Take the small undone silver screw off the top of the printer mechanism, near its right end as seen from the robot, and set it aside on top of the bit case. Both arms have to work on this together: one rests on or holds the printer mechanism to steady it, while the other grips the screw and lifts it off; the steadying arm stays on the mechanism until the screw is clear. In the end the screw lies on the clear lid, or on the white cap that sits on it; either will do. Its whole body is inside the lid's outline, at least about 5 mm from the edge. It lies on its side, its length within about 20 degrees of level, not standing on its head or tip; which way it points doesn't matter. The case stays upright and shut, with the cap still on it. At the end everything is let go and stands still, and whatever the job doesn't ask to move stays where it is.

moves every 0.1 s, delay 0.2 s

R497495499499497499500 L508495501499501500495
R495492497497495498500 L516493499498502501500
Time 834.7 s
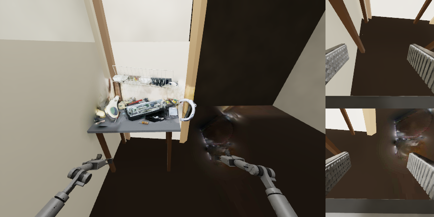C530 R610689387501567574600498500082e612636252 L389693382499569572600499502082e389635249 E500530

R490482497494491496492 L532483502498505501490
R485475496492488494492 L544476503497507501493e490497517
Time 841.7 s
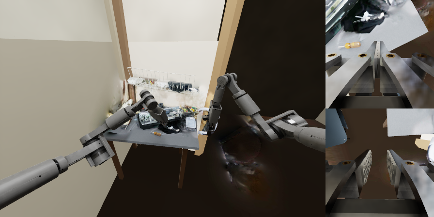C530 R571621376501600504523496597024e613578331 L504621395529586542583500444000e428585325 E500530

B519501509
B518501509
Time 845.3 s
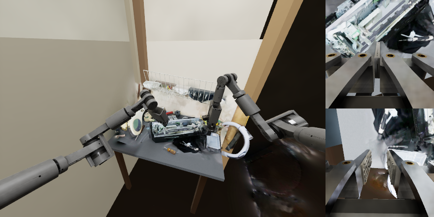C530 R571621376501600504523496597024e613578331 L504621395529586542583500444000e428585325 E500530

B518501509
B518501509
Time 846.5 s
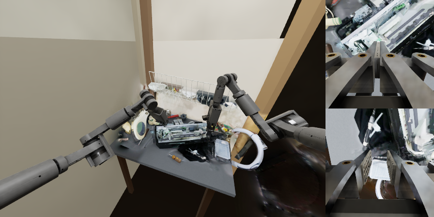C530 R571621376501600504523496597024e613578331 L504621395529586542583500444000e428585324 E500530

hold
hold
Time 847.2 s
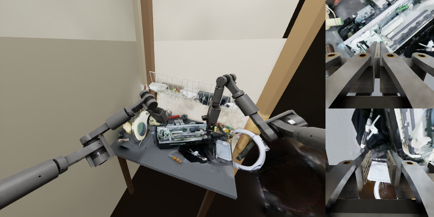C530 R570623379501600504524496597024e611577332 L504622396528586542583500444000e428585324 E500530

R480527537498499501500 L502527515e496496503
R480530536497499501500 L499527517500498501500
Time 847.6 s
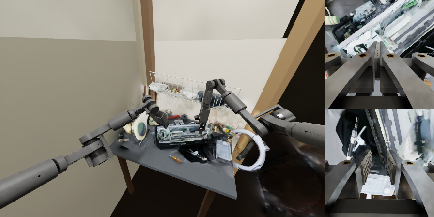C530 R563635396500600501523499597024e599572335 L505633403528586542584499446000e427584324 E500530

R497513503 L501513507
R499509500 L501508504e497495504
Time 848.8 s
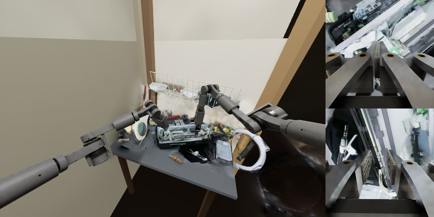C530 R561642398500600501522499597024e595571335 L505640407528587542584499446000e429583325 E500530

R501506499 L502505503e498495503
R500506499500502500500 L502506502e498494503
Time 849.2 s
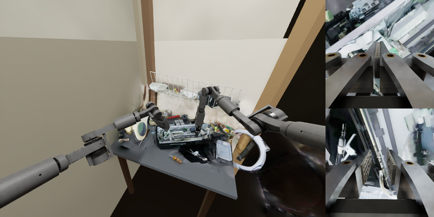C530 R561644398500600501525499597024e595573334 L507643408528587541584499445000e429582325 E500530

R500503500 L501503502
R500504500 L501503501
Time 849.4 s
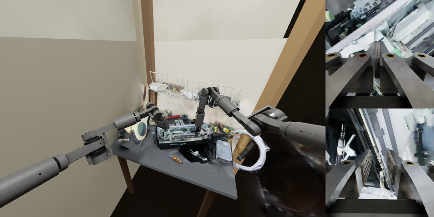C530 R561645398500600501525499597024e595573334 L506643408528587542584499446000e430581325 E500530

R500503500 L500502501
R500503500 L501502501
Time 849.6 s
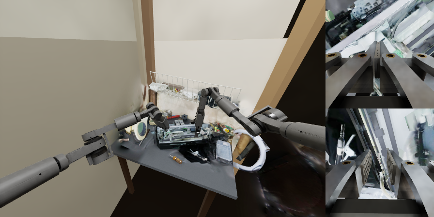C530 R561646398500600501526499597024e595574334 L507644409528587542584499446000e430581325 E500530

R500503500 L501503502
L502504501
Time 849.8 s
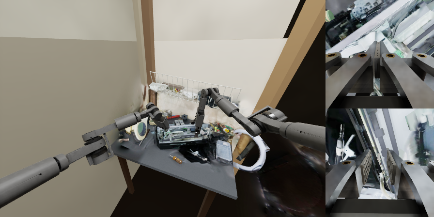C530 R561646398500600501526499597024e595574334 L507644409528587542584499446000e430581325 E500530

L501502501
L500501501
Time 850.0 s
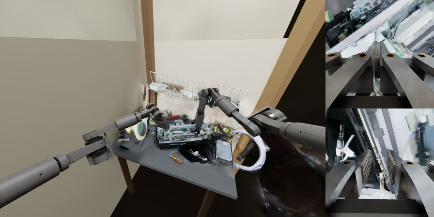C530 R561646398499600501526499597024e595574334 L507645409528586542584499446000e431581325 E500530

Le496501501
R500500500
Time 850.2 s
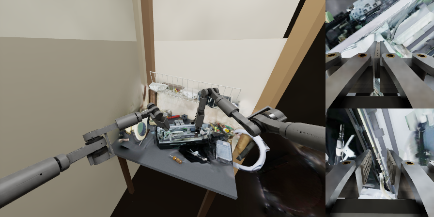C530 R561646398499600501526499597024e595574334 L507645410528586542584499446000e431581325 E500530

hold
R500500500
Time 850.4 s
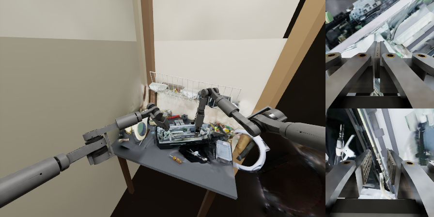C530 R561646398499600501526499597024e595574334 L507645410528586542584499445000e431580325 E500530

hold
R500500500500500500481 L500501500
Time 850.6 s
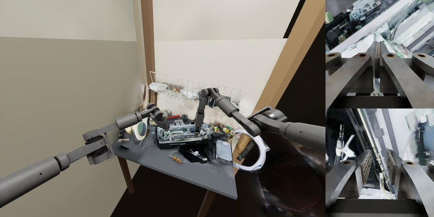C530 R561646398499600501526499597024e595574334 L507645410528586542584499445000e431580325 E500530

R500500500500500500481
R500497500500500500489
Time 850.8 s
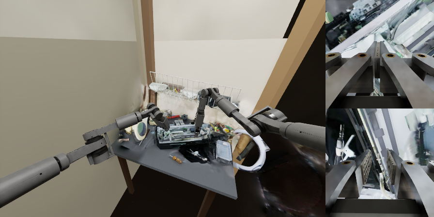C530 R561646398499600501526499597011e595574334 L507645410528586542584499445000e431580325 E500530

R500494500
R500492500
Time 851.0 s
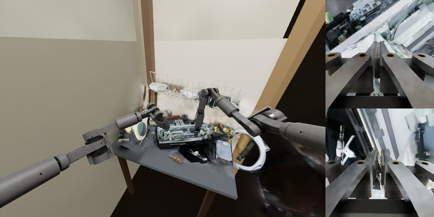C530 R561646398499600501526499596005e595574334 L507645410528586542584499445000e431580325 E500530

R500492500 Le495495504
R500492501500500500506 Le495494504
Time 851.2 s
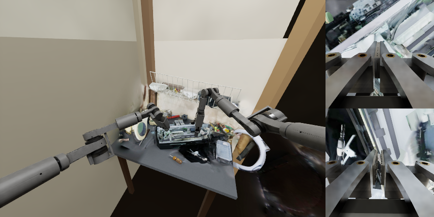C530 R561645397500600500526500596005e595574334 L507645410528586542584499445000e431580325 E500530

R500492501 L498501501
R500493500
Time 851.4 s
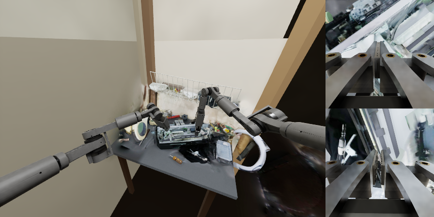C530 R561644398500600501526499597005e595573334 L508645410528586542584499445000e430579326 E500530

R500495500
R500496500
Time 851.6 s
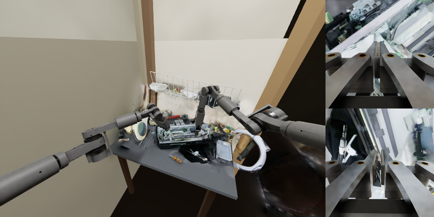C530 R561642397500600500526500597005e595572334 L508645410528586542584499445000e430579326 E500530

R500495500
R500495500 Le496494504
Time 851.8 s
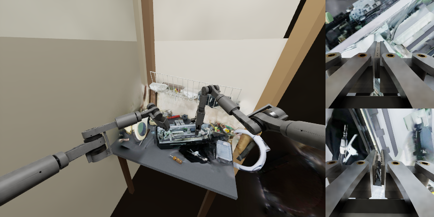C530 R561641397500600500526500597005e595572334 L508645410528586542584499445000e430579326 E500530

R500495501 Le496493504
R501496500 L498500502
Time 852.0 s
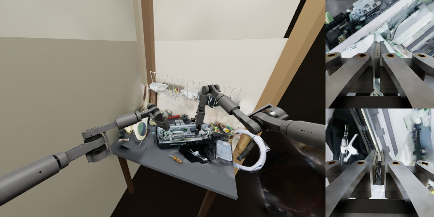C530 R561640397500600500526500597005e595571335 L508645410529586542584499445000e429578327 E500530

R500495500
R500495501
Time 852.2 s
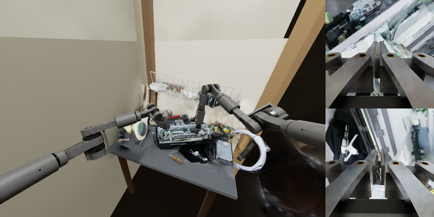C530 R561639397500600500526500597005e595571335 L508645410528586542584499445000e429577327 E500530

R500496500
R500495500
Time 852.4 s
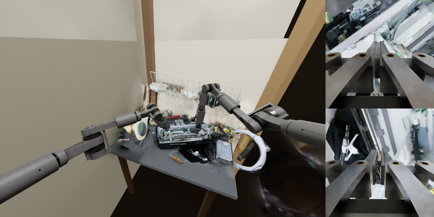C530 R561639398500600500526500597005e595570335 L508645410528586542584499445000e429577327 E500530

R501495500
R501495500 Le496494503
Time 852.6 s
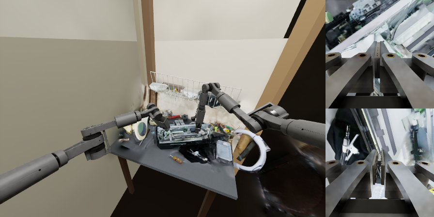C530 R561638397500600500526500597005e595570335 L508645410528586542584499445000e429577327 E500530

R500497500 Le496494504
L498500501
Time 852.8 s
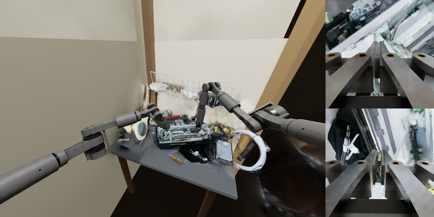C530 R561637397500600500525500597005e595570335 L508645410528586542584499445000e428576328 E500530

hold
hold
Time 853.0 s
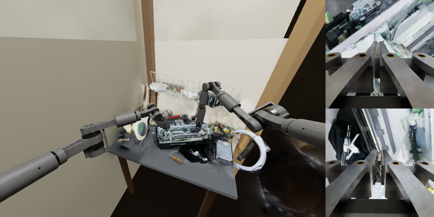C530 R561637397500600500525500597005e595569335 L508645410528586542583499445000e428575328 E500530

hold
R506499493 L500498500
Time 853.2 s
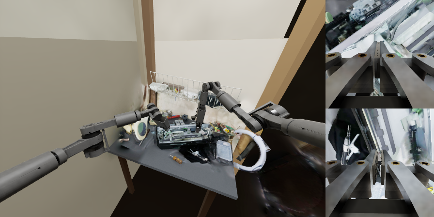C530 R561637397500600500525500597005e596570335 L508645410528586542583499445000e428575328 E500530

R512498485 L500496499
R526499474 L499492499
R536500465 L499487499
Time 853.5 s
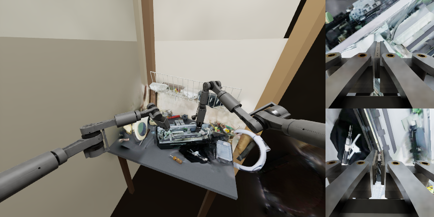C530 R563635395499600501525499597005e600573334 L508644409528587542584499445000e428575328 E500530

R547504467 L499485499
R553507470 L500484498
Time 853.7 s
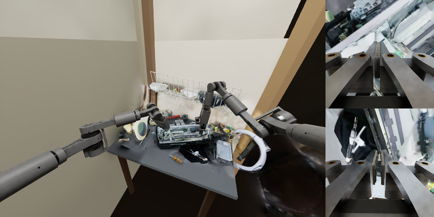C530 R570635387499600501525500597005e609578331 L507643409528587541584499445000e427574329 E500530

R556513473 L499484498
R556518476 L499484498
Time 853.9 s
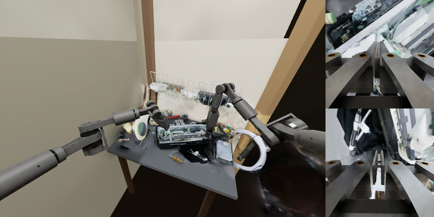C530 R580636381499600501525499597005e619584327 L507640408528587541584499445000e426573330 E500530

R546527482 L499484498e492488506
R536534486 L499484498e493488506
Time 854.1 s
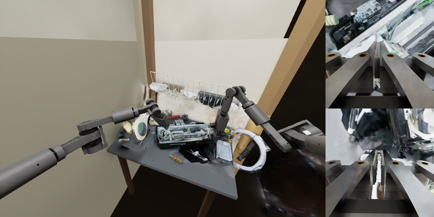C530 R594641375499600501526499597005e631588320 L506636407528587541584499445000e424571331 E500530

R522533490 L497485500
R513530493 L499488499
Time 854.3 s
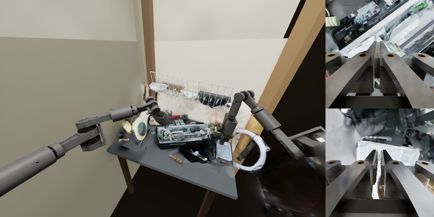C530 R599646373499600501526499597005e635591317 L506633407528587541584499445000e423569331 E500530

R506521496 L499492500
R503513498 L500495500
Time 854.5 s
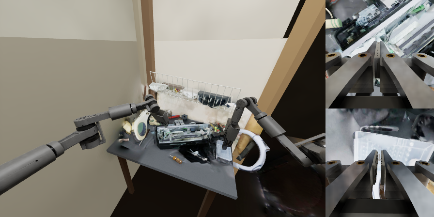C530 R602653372500600501526500597005e637594313 L506631407528587541584499445000e423568332 E500530

R501507499 L500497500
R500502500
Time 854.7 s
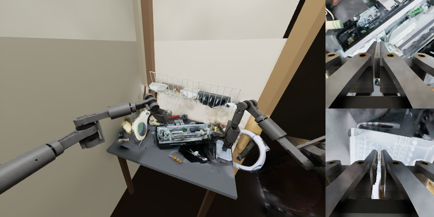C530 R602655372499600501526499596005e638595312 L505630407528587541584499445000e422568332 E500530

hold
hold
